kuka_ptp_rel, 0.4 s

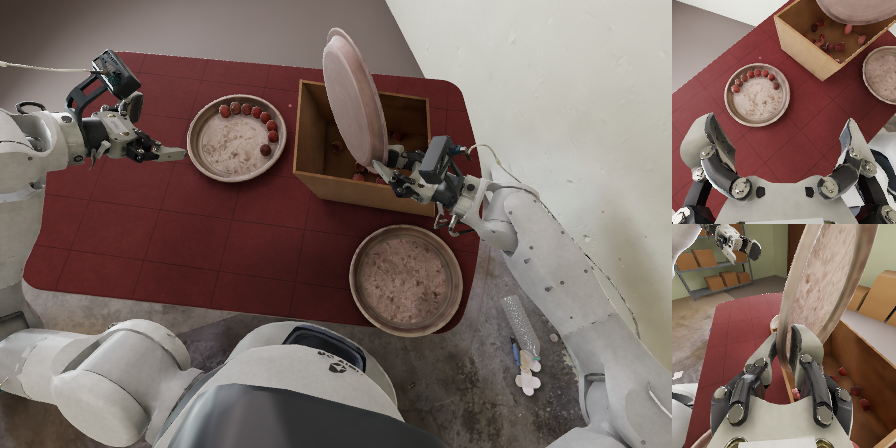R joints 5 -58 -16 -82 -3 -41 -11, 471 87 308, 0 100 1, 100 -1 1, 12. L joints 129 -30 -162 -117 -8 -20 -77, 355 446 329, 73 -32 -61, -39 -92 1, 126. Camera 151 17 899, 29 14 -95, 44 -90 0

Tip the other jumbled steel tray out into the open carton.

R: PTP_REL {A1 8.26, A2 3.25, A3 0.16, A4 -7.38, A5 -6.76, A6 -2.05, A7 5.08}
R: GRIP(0.0)
